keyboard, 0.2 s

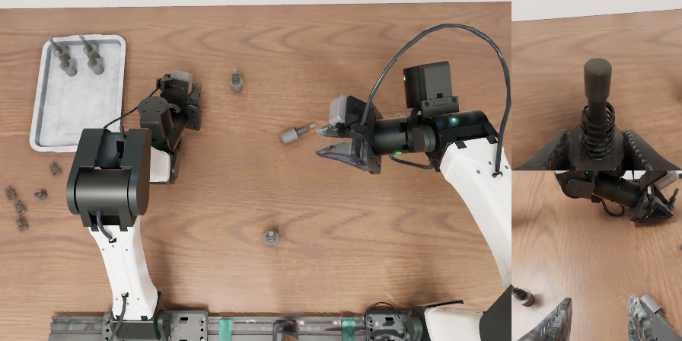R 102 675 277, -84 53 12, 15 1 99, 36. L -170 860 487, 23 35 91, 97 -1 -25, 26. Camera 888, -2 95 32, 100 2 0

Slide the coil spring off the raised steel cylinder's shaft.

R> a42 f7 w5 q4 l1 x1 L> d13 r30 s32 i2 e8 j1 x26
